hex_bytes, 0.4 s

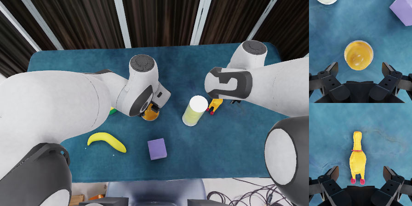R 294 789 374, 2 100 -1, 77 -2 -63, 85. L -39 777 322, 1 100 1, -58 2 -81, 85. Camera 871, -2 92 40, 100 2 0

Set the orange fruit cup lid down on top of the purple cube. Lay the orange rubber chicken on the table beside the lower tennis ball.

8007FC8858008008000048037FB83C800800800000
